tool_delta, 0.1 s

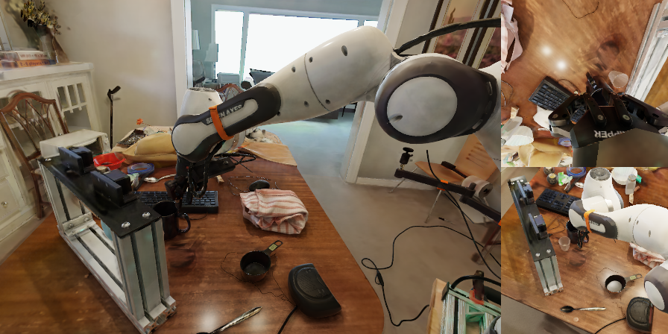R -166 443 634, -16 99 3, -63 -8 -77, 33. Camera 572, 4 44 90, 100 -8 0

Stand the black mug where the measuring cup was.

R470497496505499487500
